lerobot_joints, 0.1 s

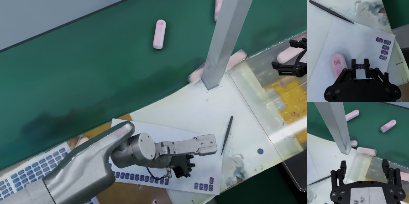R joints -22 42 55 -119 12 57 71, 363 -419 234, 75 32 -58, 40 -92 0, 70. L joints -72 22 95 -105 -43 43 -34, 263 -118 58, -16 -54 -83, -96 29 0, 16. Camera 121 56 1049, 31 -15 -94, -44 -90 0
{"right_j1.pos": -22.0, "right_j2.pos": 41.5, "right_j3.pos": 54.8, "right_j4.pos": -118.7, "right_j5.pos": 12.2, "right_j6.pos": 56.9, "right_j7.pos": 70.7, "right_grip.pos": 100, "left_j1.pos": -71.7, "left_j2.pos": 22.0, "left_j3.pos": 95.3, "left_j4.pos": -104.7, "left_j5.pos": -43.3, "left_j6.pos": 43.2, "left_j7.pos": -33.7, "left_grip.pos": 22}

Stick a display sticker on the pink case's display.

{"right_j1.pos": -22.0, "right_j2.pos": 41.5, "right_j3.pos": 54.8, "right_j4.pos": -118.7, "right_j5.pos": 12.2, "right_j6.pos": 56.9, "right_j7.pos": 70.7, "right_grip.pos": 100, "left_j1.pos": -66.4, "left_j2.pos": 20.4, "left_j3.pos": 89.5, "left_j4.pos": -102.4, "left_j5.pos": -48.4, "left_j6.pos": 50.6, "left_j7.pos": -23.1, "left_grip.pos": 17}
